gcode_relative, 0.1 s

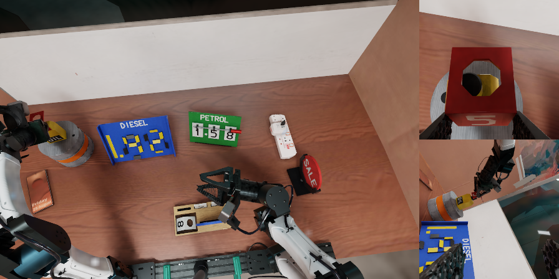R 215 -39 283, 23 96 17, 21 -22 95, 60. L 466 483 250, 73 14 -67, 20 -98 1, 43. Camera 49 -50 878, 45 -3 -89, -10 -99 -2

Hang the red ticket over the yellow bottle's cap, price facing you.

T1 G91 G1 X0.0 Y0.0 Z0.0 A0.0 B0.0 C0.0 S60.1
T2 G91 G1 X0.2 Y-0.3 Z-0.4 A0.0 B0.0 C0.0 S32.3
